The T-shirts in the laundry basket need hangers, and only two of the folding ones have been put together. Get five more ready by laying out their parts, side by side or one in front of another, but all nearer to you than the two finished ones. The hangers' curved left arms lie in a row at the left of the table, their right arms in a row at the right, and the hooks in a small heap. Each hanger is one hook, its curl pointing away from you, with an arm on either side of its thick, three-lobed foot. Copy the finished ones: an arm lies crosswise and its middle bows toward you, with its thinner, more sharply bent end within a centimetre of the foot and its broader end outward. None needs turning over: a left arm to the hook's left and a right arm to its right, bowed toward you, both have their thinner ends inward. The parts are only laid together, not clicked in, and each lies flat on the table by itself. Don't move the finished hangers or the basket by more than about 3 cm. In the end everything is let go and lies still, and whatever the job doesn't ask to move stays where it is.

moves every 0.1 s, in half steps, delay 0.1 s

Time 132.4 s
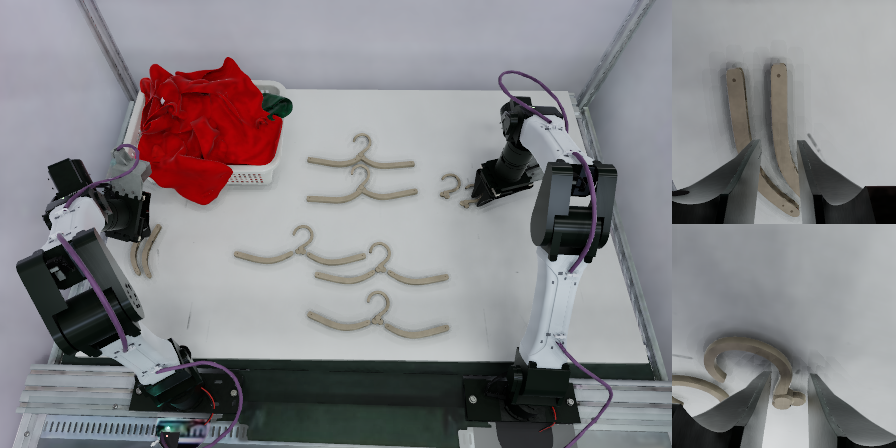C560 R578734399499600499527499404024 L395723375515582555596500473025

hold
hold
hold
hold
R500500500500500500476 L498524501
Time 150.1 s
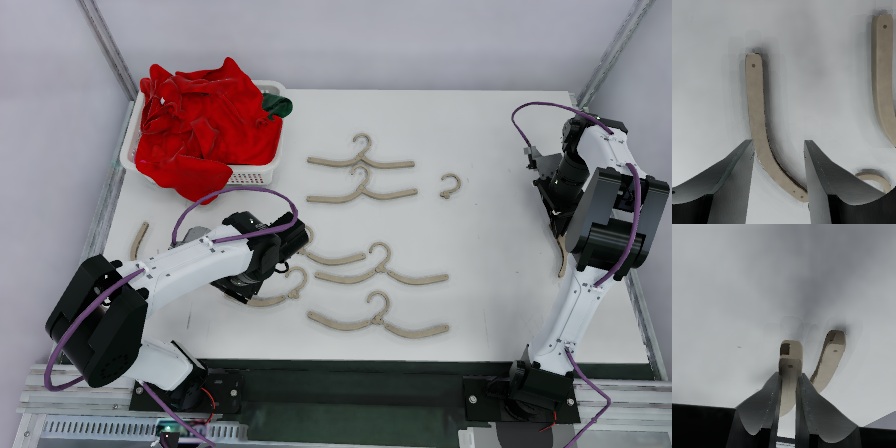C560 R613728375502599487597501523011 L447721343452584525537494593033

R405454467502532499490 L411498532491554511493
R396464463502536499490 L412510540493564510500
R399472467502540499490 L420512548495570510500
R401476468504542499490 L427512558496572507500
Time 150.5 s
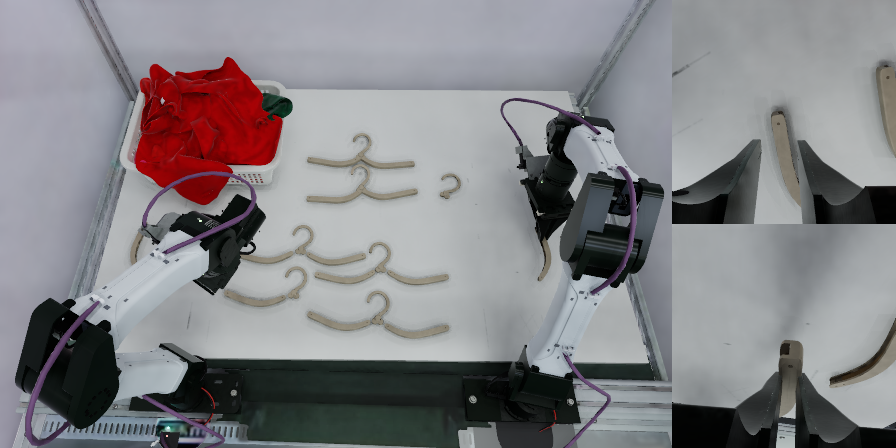C560 R601724371501599485599501512011 L434718346456585529551497586025

R404478471506544498490 L434514561495574506500
R404478476508544498490 L439514561495576504500
R404478478510544497490 L441512563497578503500
R405480480510544497490 L442510567500580500500
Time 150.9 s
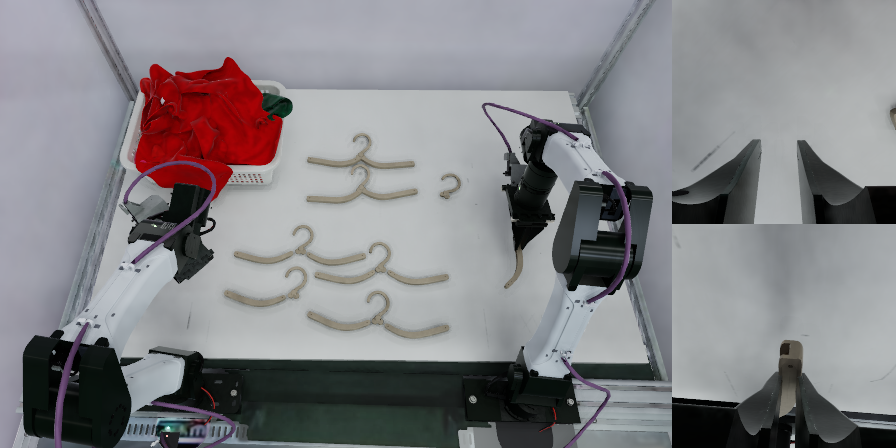C560 R588723365499599483600501495011 L422718352464586536571500570025

R405480480508544498490 L440510567500580500500
R405482480508546498490 L441514569500580500500
R405482480508546498490 L440508573502580501500
R404484478508546500490 L439496584509578502500
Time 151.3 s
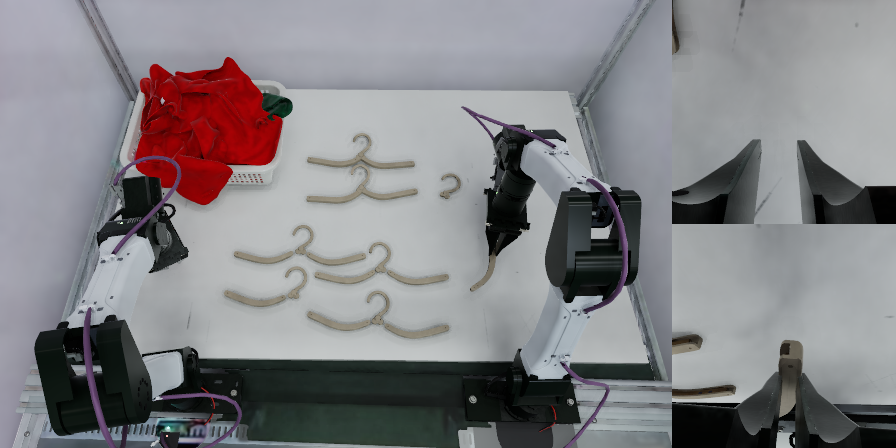C560 R575723362497599484598499478011 L411721356478589539588501548025

R404482478508546500490 L434490590513578502500
R404484478508546500490 L432494588513576502500
R406484477506546500490 L430502583511576501500
R406484477506546500490 L431508578511574501500
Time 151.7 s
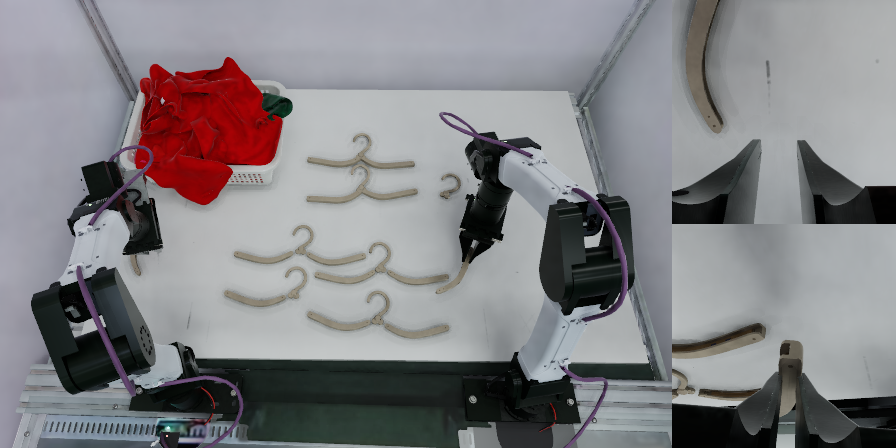C560 R561723358495599485592499461011 L400721364491590542598500521025

R406484477506546500490 L432512574511574501500
R406484477506546500490 L434516567508572500500
R405486475506546500490 L458512548508556500500
R407486475506546500490 L482508530508538500500
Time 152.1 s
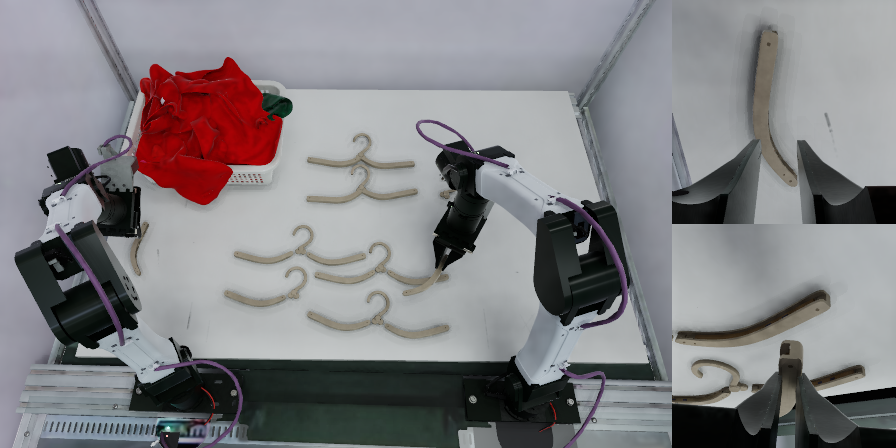C560 R548722353494599486584497446011 L389722374503590543600500493025

R408486477506546500490 L502504514508526498500
R408486477506548500490 L505502511508516498500
R408488478507548502490 L504500513508512498500
R410492476505548503490 L502500514508508498500
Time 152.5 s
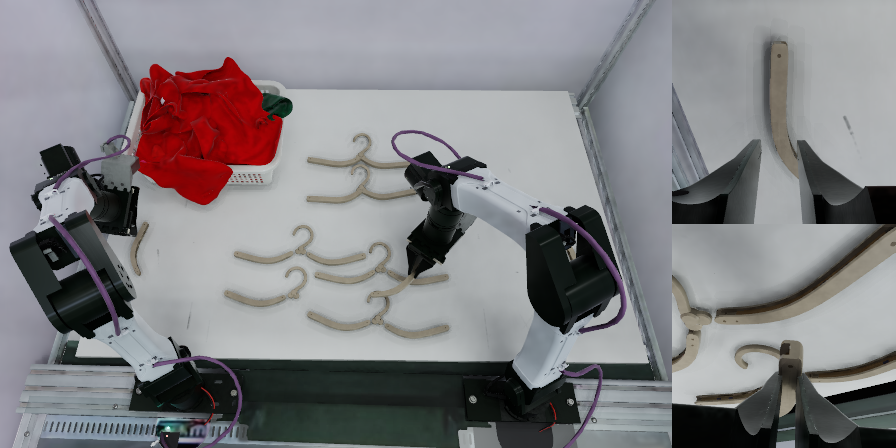C560 R535723349493599488574497433011 L387723375508590542598500482025

R410494476505548503490 L500500515508506498500
R410494478505548503490 L497502511506504498500
R435492485504536501490 L495502510
R442496486502534501490 L494502508
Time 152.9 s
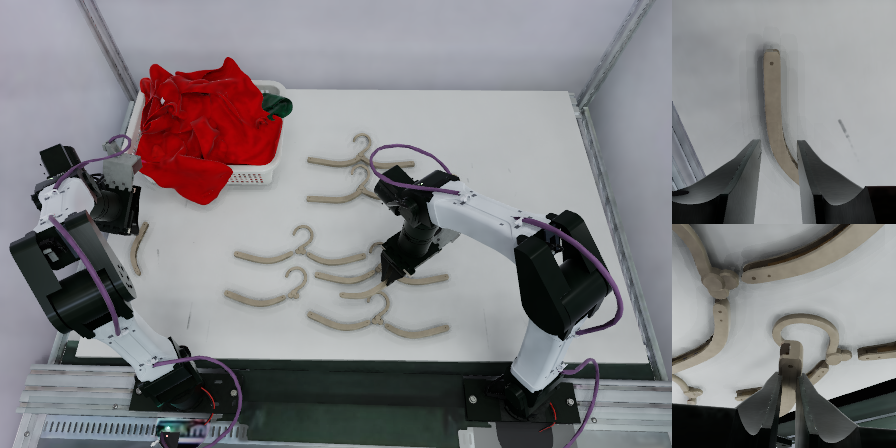C560 R522723345491599490561498421011 L388723376511589544598499478025

R449498490502532501490 L493502506
R445500489502532501490 L495500504
R455500490502524501490 L497498503
R460500493502520499490
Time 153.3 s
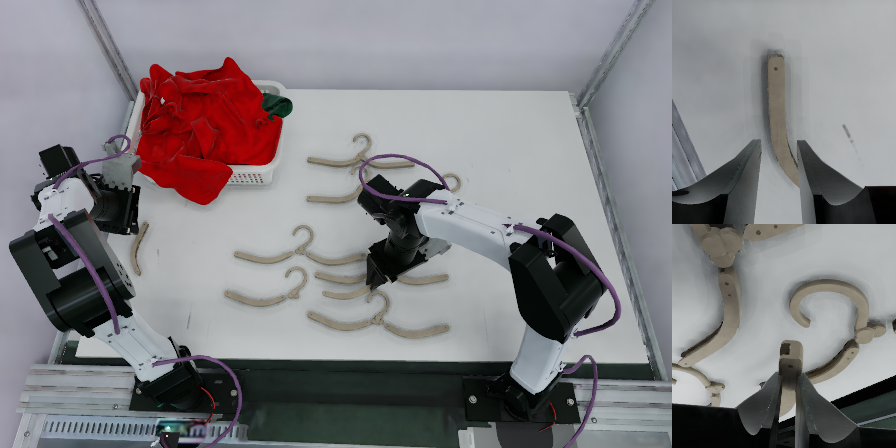C560 R515723343490599492551498414011 L388723376511589545598499478025

R468498497502520499490
R465498495502516499490
R465496495504514501490
R468494499504514501490
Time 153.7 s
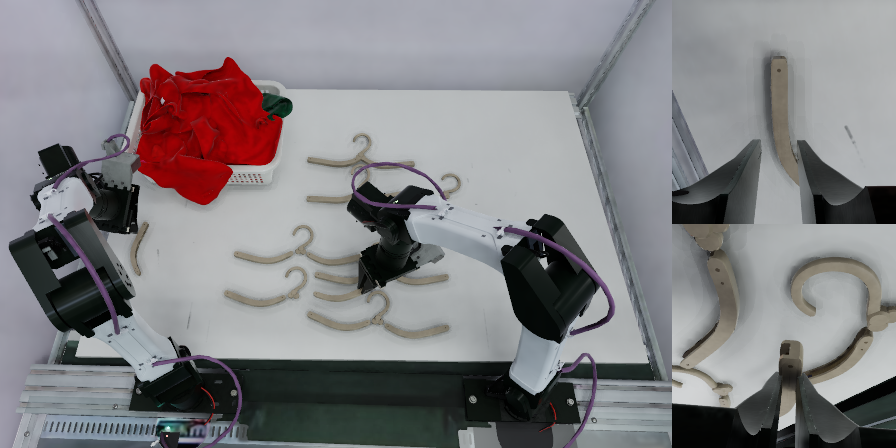C560 R511724341490599491545497411011 L388723377510588545598500478025

R470492498504514501490
R471492500504512501490
R471494500504510501490
R477494500504508501490
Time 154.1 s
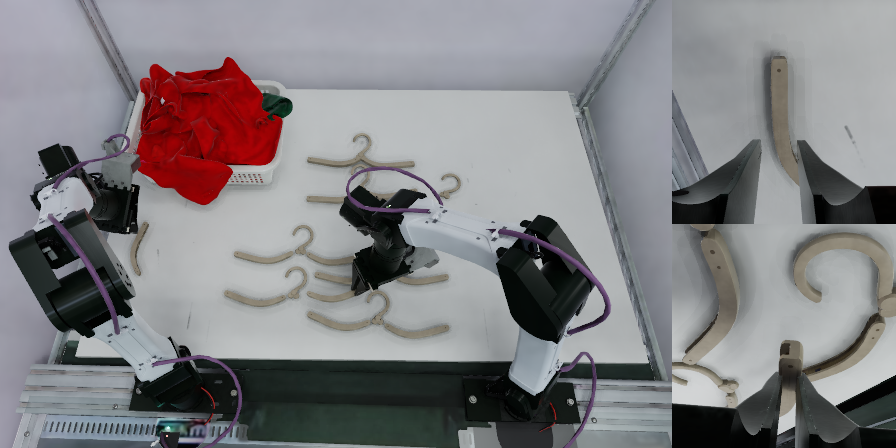C560 R508725340490599492540497409011 L388723377510588545598500478025

R484494501504506501490
R488492501504506501490
R488492503504504501490
R490492501504502501490
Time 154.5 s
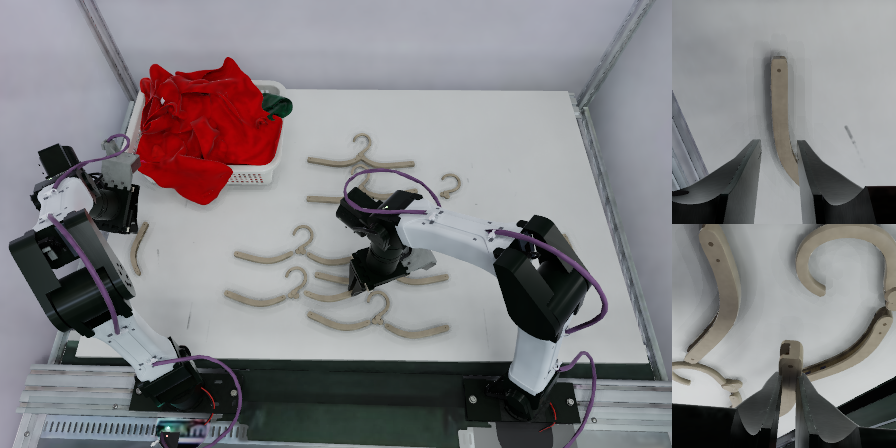C560 R507725340489599492538497408011 L388723377510588545598500478025

R490492501
R492492500
R495494504
R497494505
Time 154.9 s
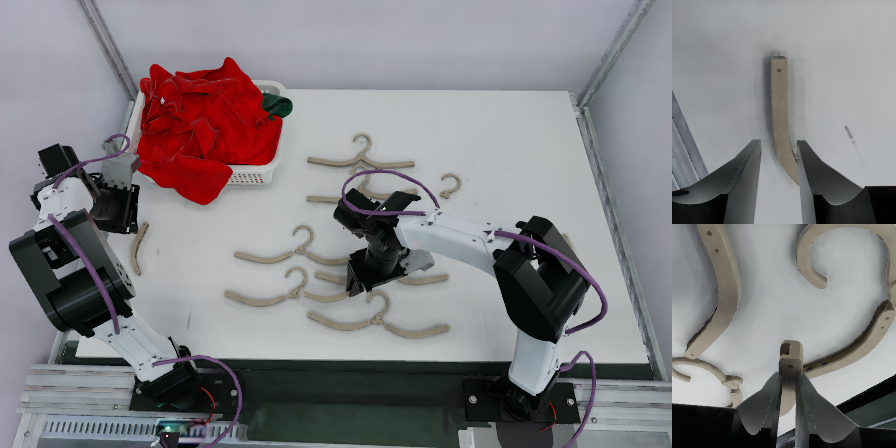C560 R506724340489599493538497408011 L388723377510588545598500478025

R499496504
hold
hold
hold
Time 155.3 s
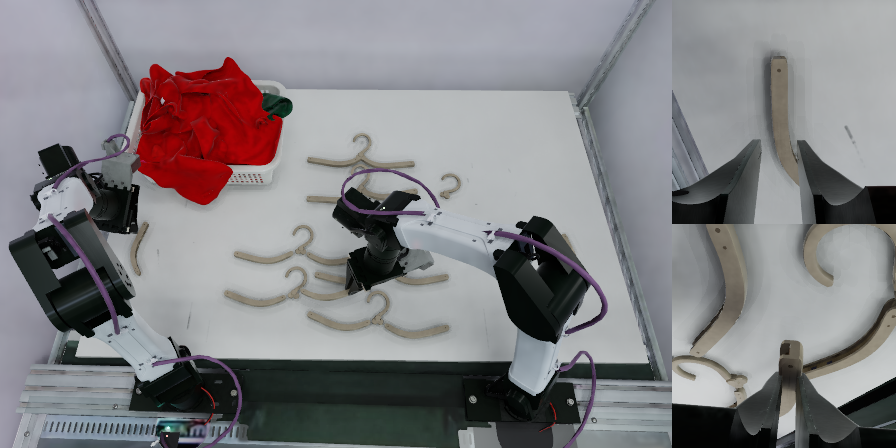C560 R505724341489599494538498407011 L388723377510588545598500478025

hold
R498514501
R494526502
R492536502501498502490
R496538499
R502544493
R505542490
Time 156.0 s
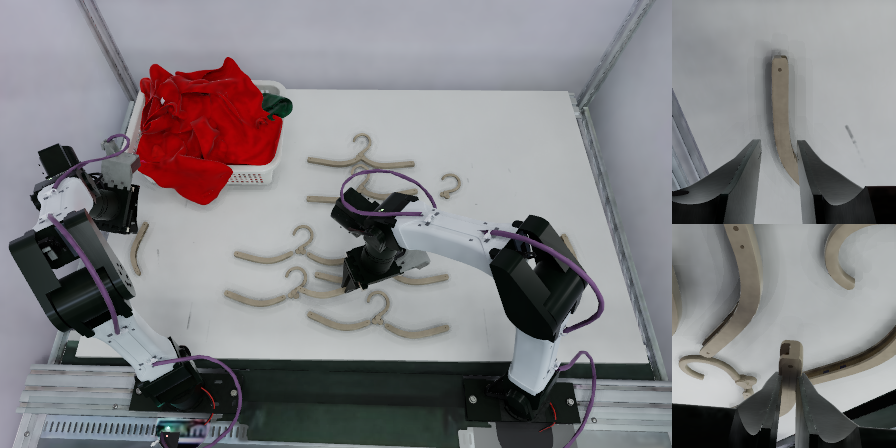C560 R503726342487599496538501407011 L387723377510589545598500479025

R507536490
R507530490
R507524490
R509522489496498495490
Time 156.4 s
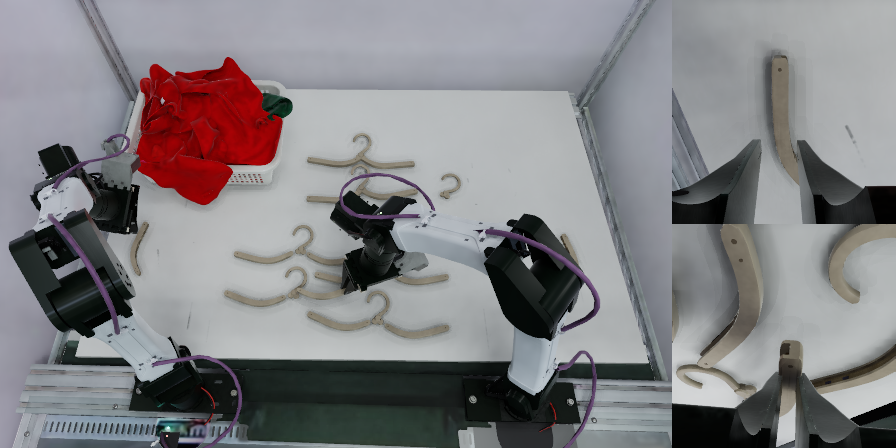C560 R503728342486599496538502407011 L387723377510589545598500479025

R509522489494498495490
R511522487494498495490
R509520489494498495490
R508518491
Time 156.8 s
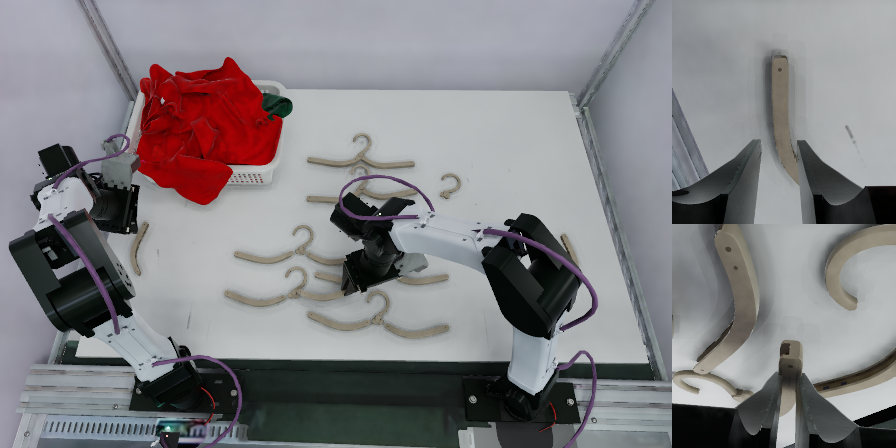C560 R504730342488599495538500407011 L387723377510589545598500479025

R501516498
R499514498
R499514498
R498512501
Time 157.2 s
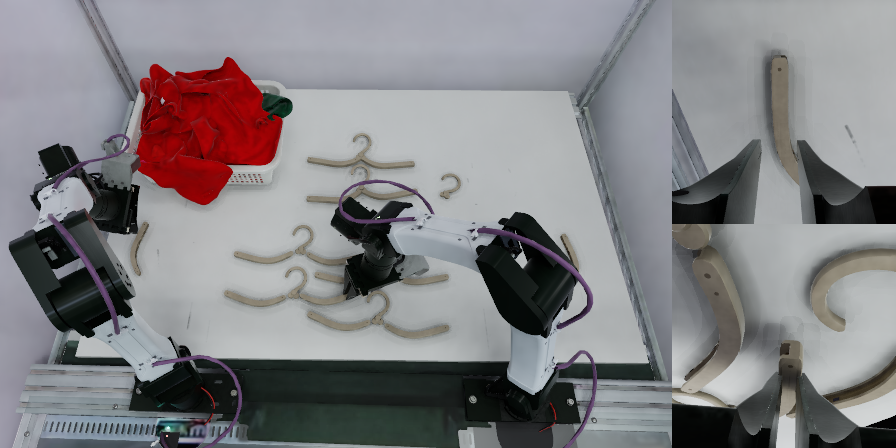C560 R504732341489599494538499407011 L387723377510589545598500479025

R498508501
R498504501
hold
hold
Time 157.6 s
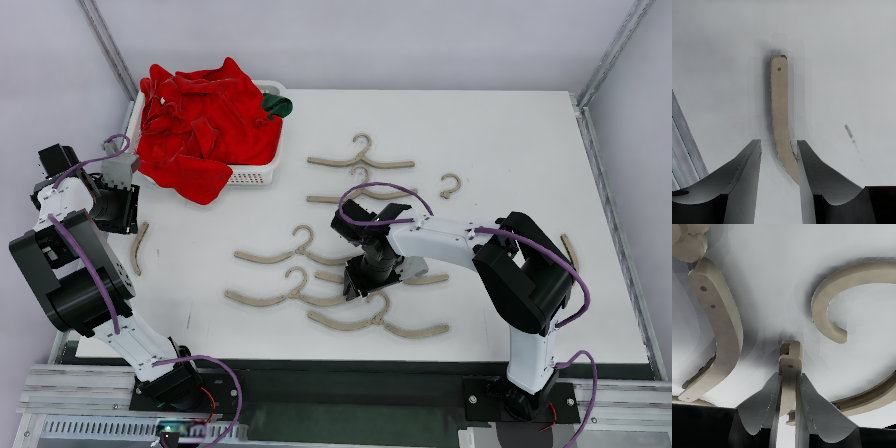C560 R504734341489599494538499407011 L387723377510589545598500479025

hold
hold
R499498498501500502524
R500498500501500502524
R500498500501500502522
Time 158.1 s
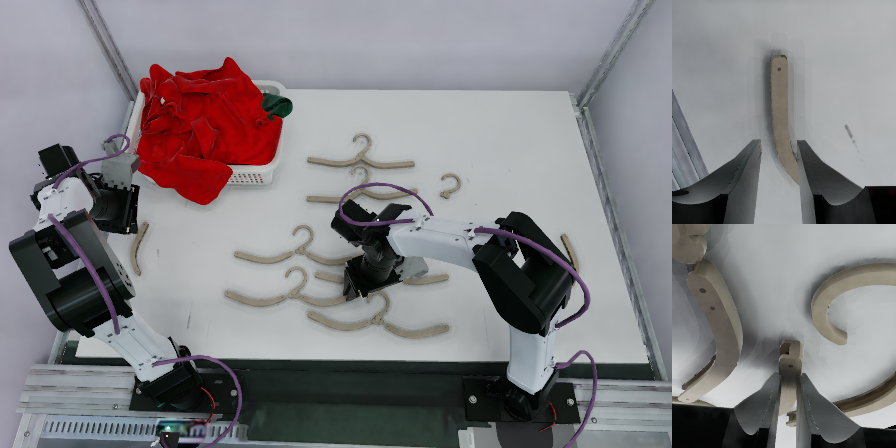C560 R504734341489599494538499407012 L387723377510589545598500479025

R498496501
R497494503
R499496502
R499496502
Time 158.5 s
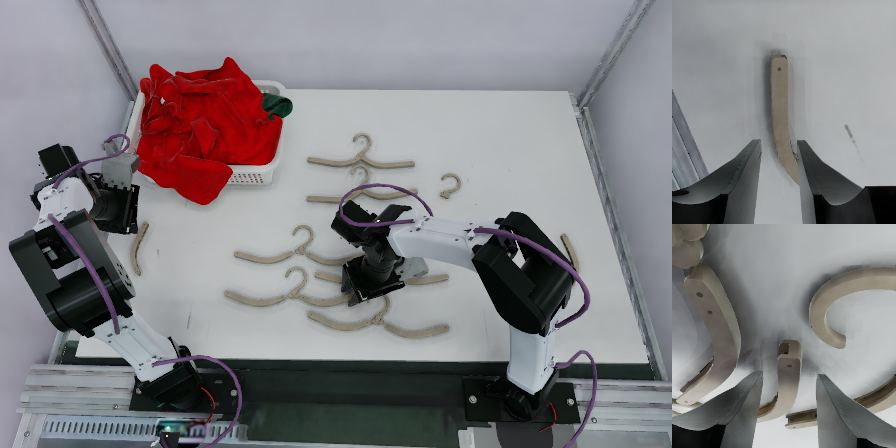C560 R504734341489599494538499407034 L387723377510589545598500479025

R500460500
R502426499
R509406508502500499500
R514396519
R537426533503500495490
R558462544499500490490
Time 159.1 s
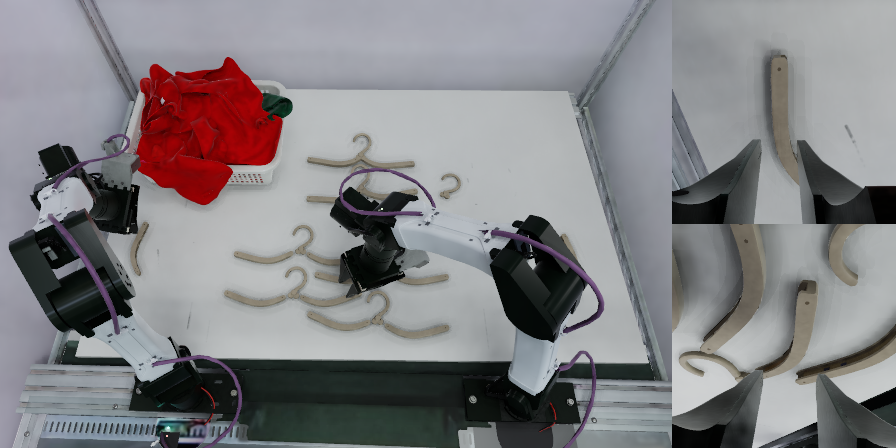C560 R503723343486599497539502408033 L387723377510589545598500479025

R574486556498502486493
R576492563502500487500
R571494565502498487500
R568498564502496487500
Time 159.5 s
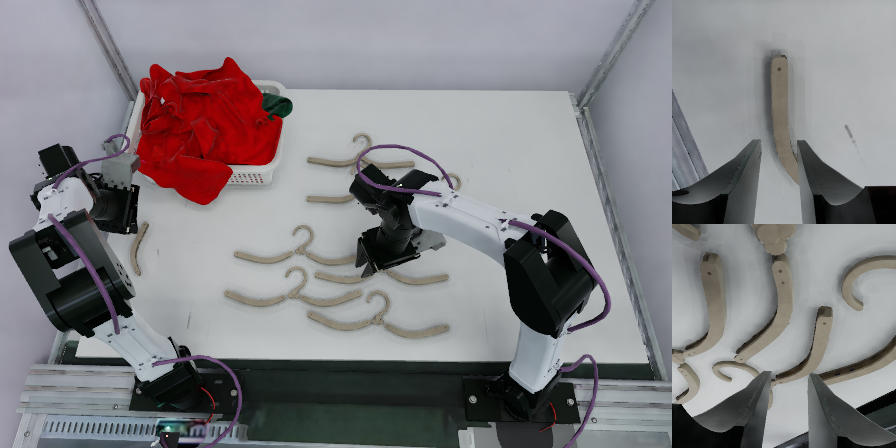C560 R512720351489599497537501407024 L387723377510589545598500479025

R569502566502496485500
R571504565502496485500
R572504562502496485500
R572504562502496485500
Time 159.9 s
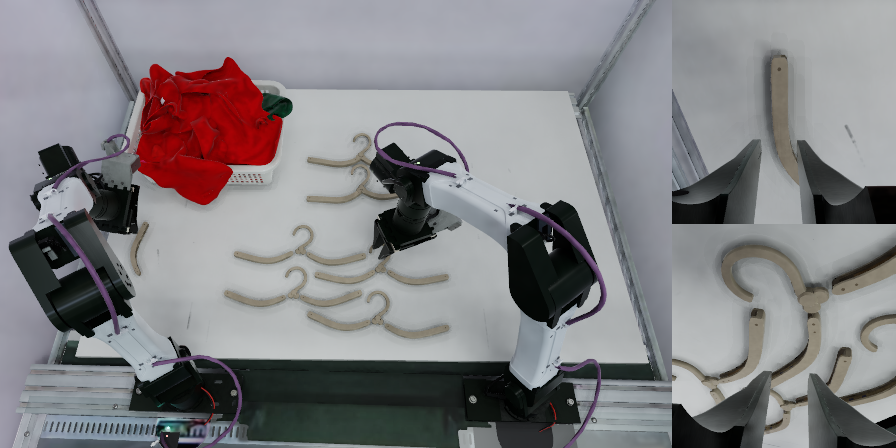C560 R520720360492600499537502407024 L387723377510589545598500479025

R573502564502496485500
R573504564502496485500
R573504564502498485500
R574504562502498485500
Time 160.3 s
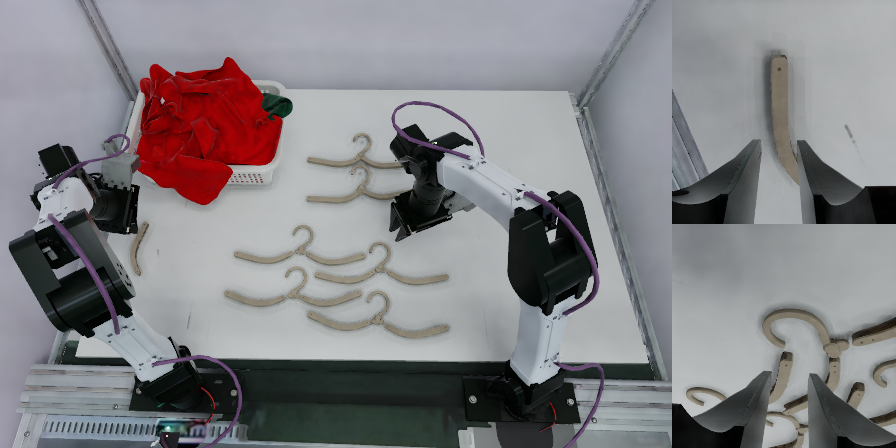C560 R530720371497600501538502407024 L387723377510589545598500479025

R574504562500498485500
R574502562499496484500
R575504564499498484500
R576504561499498484500
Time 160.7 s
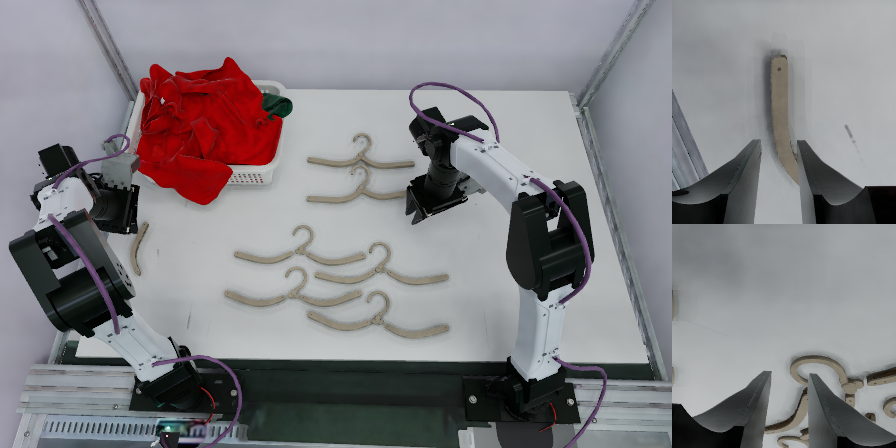C560 R538720380500600503538503407024 L387723377510589545598500479025

R577506559499498484500
R577506559500498485500
R577510559500498485500
R577512559500498485500
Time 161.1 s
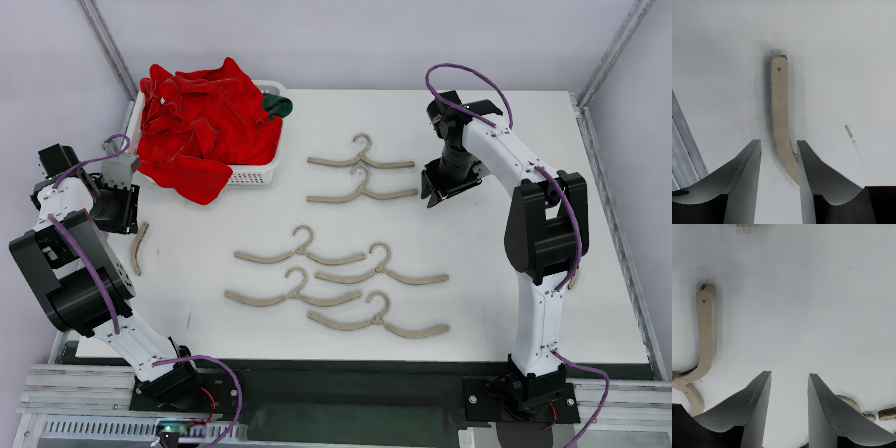C560 R547720390504600505538503407024 L387723377510589545598500479025

R559512539498498486500
R556512534498498486500
R550510529497498488500
R550508536499498488500
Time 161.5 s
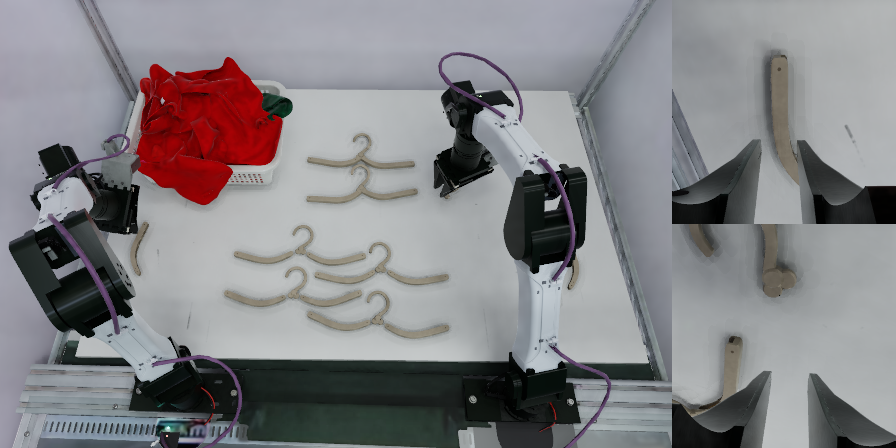C560 R555721398508599506539503408024 L387723377510589545598500479025

R545508527499500490500
R543510521497502490500
R537508514497502490500
R537508519497502490500
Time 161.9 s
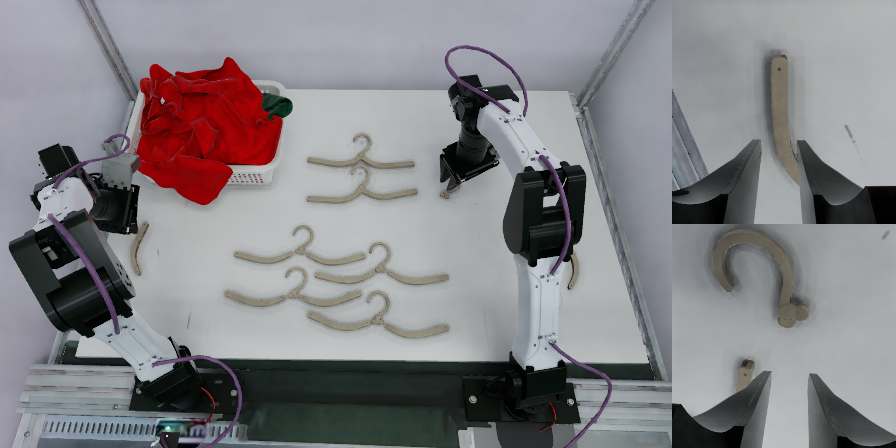C560 R559722402510599507540503408024 L387723377510589545598500479025

R536510517497502490500
R536508517497502490500
R535508515497502490500
R535508515498502492500
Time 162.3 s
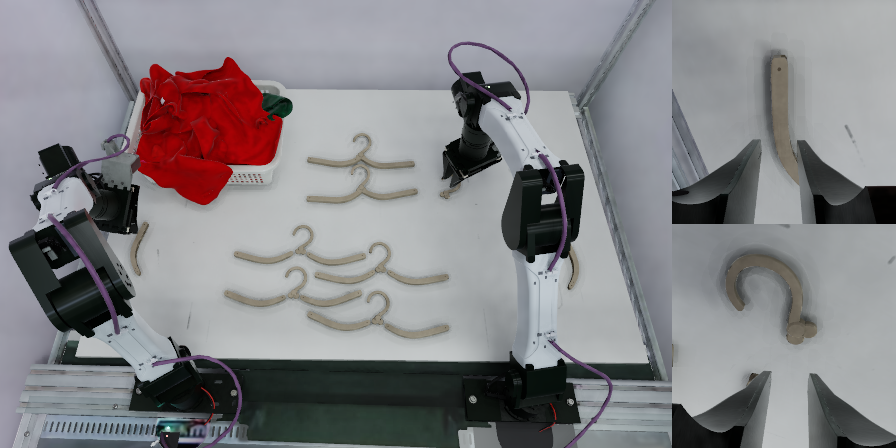C560 R561722405511599508540503408024 L387723377510589545598500479025

R535508513498502492500
R529506508498502492500
R524506505498502492500
R521504502498502492500
